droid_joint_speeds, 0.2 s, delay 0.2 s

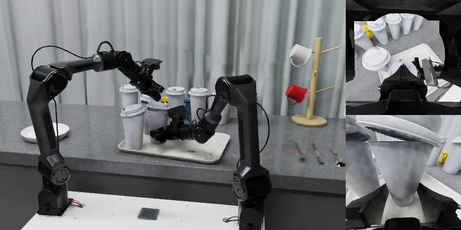R joints 38 102 -44 -29 -45 19, 338 38 49, 53 82 -22, 84 -54 1, 66. L joints -35 85 -81 -5 42 3, 339 46 185, 57 -41 -71, -58 -81 0, 0. Camera -910 -228 513, 94 16 -30, 17 -99 0

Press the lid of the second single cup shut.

[0.00, 0.00, 0.00, 0.00, 0.00, 0.00, 0.38, -0.02, 0.03, 0.02, 0.05, 0.02, -0.06, 1.00]
